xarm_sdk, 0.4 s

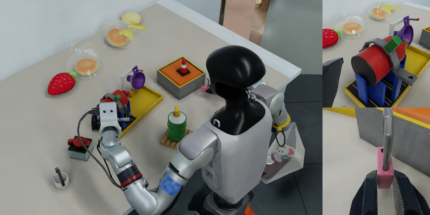R 285 -228 44, 73 57 -38, 60 -80 -2, 13. L 330 184 186, 77 -62 -11, -62 -78 2, 81. Camera -424 649 1089, 52 -47 -72, -67 -74 0
right.set_servo_cartesian([285.2, -228.3, 44.2, -176.6, -67.4, 34.1])
right.set_gripper_position(132)
left.set_servo_cartesian([329.5, 184.3, 186.4, 172.3, -83.3, -31.0])
left.set_gripper_position(838)

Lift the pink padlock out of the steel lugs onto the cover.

right.set_servo_cartesian([274.8, -260.5, 34.1, -177.7, -66.5, 30.7])
right.set_gripper_position(0)
left.set_servo_cartesian([329.5, 184.4, 186.1, 172.2, -83.3, -30.9])
left.set_gripper_position(849)
